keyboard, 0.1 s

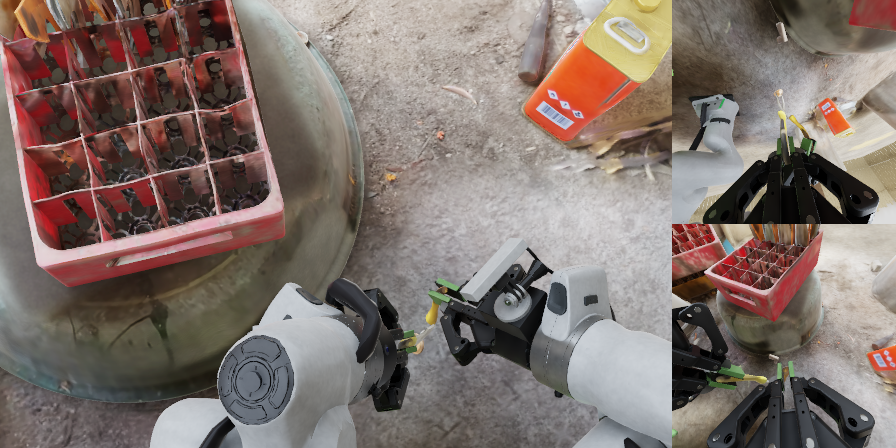R 194 1041 195, -56 71 43, 62 1 78, 12. L 142 1025 134, 47 86 20, -18 -13 97, 12. Camera 1442, 6 96 26, 100 -6 0

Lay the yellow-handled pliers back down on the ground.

R> d3 f1 w4 k2 j2 x11 L> a3 f2 s3 i2 l2 x9
